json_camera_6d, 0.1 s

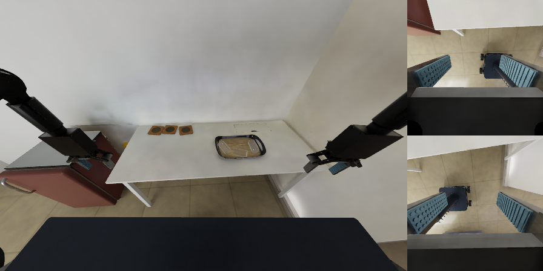R 433 136 430, -3 73 68, 100 6 -2, 84. L -440 138 492, 1 72 70, 100 -3 1, 84. Base. Camera 844, 0 -74 -68
{"right": {"position": [0.433, 0.136, 0.430], "rotation": [0.052, -0.683, 0.728, 0.998, 0.059, -0.016], "gripper": 0.084}, "left": {"position": [-0.440, 0.138, 0.492], "rotation": [-0.023, -0.695, 0.719, 1.000, -0.026, 0.007], "gripper": 0.084}, "base": [0.000, 0.000, 0.000]}

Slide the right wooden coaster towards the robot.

{"right": {"position": [0.433, 0.136, 0.430], "rotation": [0.052, -0.683, 0.728, 0.998, 0.058, -0.016], "gripper": 0.084}, "left": {"position": [-0.440, 0.138, 0.492], "rotation": [-0.021, -0.694, 0.720, 1.000, -0.024, 0.006], "gripper": 0.084}, "base": [0.008, 0.006, -0.012]}
